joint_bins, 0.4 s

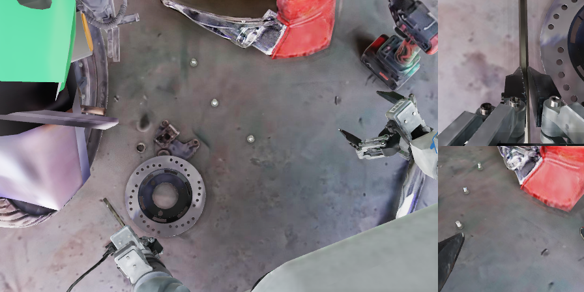R joints -116 50 38 116 24 -7 -9, 302 -281 221, 74 29 -61, 40 -91 5, 101. L joints 94 -69 -6 -100 -43 16 -41, 249 215 35, 51 15 -85, 29 -96 1, 6. Camera 117 67 1201, 21 -8 -97, -35 -94 0

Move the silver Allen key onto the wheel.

150 119 96 131 104 109 128 255 123 126 130 142 129 122 134 0
